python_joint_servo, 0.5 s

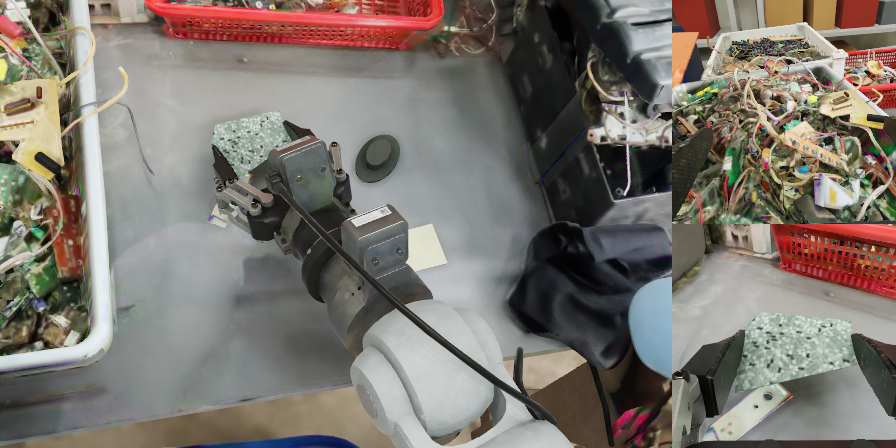R joints -41 72 -3 73 25 -17 2, 683 -55 46, 83 34 -45, 39 -92 2, 70. L joints 77 -78 -30 -116 -13 21 3, 541 212 200, 96 -13 -24, -13 -99 2, 100. Camera 302 -3 772, 38 -16 -91, -7 -99 14
right.servo_j([-0.718, 1.264, -0.055, 1.271, 0.438, -0.303, 0.027])
right.gripper.move(0.070)
left.servo_j([1.352, -1.357, -0.524, -2.018, -0.220, 0.360, 0.058])
left.gripper.move(0.100)

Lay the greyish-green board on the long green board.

right.servo_j([-0.743, 1.307, -0.163, 1.329, 0.573, -0.204, 0.491])
right.gripper.move(0.057)
